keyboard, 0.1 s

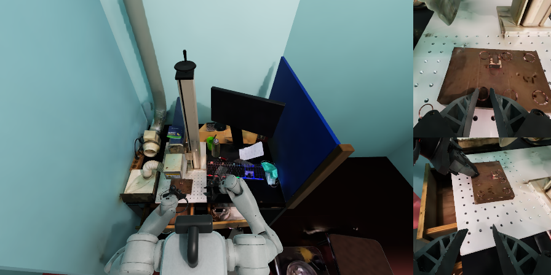R -39 1079 474, -68 71 18, 25 -1 97, 40. L -233 1134 505, 0 71 70, 100 0 1, 21. Camera 1163, -2 76 66, 100 2 0

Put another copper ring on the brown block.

L> a2 r5 s1 z8
